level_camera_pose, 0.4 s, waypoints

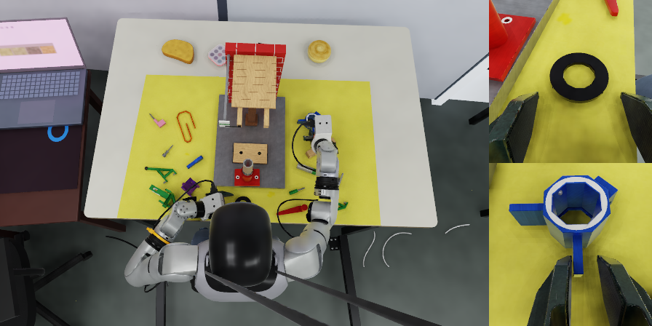R 245 1005 419, -2 69 72, 100 -2 5, 19. L -28 1007 171, 86 49 18, 20 0 -98, 64. Camera 1024, 1 96 30, 100 -1 0
R561751355498569572600498505019 L493752293586549518520500402064

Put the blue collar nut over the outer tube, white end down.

R560752355497570572600498506019 L493752293586548518520500402064
